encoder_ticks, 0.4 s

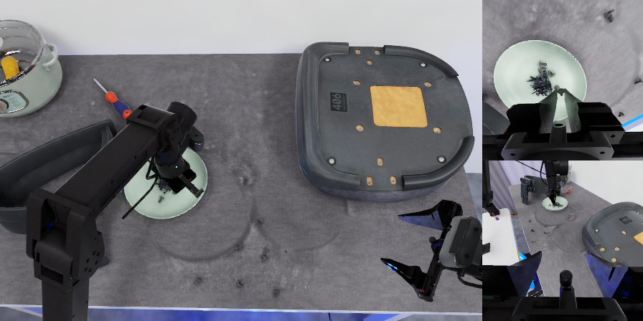R joints -30 70 53 -73 -55 -89, 228 -274 183, 42 71 -57, 86 -50 1, 87. L joints -22 126 106 -69 0 23, 397 152 51, 1 -1 -100, -70 -72 0, 13. Camera 11 -17 850, 49 3 -87, 2 -100 -2
1708,2841,2655,1218,1420,1033,87,1803,3484,3252,1260,2053,2312,13

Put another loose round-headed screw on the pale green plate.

1708,2841,2655,1218,1420,1033,88,1833,3524,3270,1274,2050,2324,0
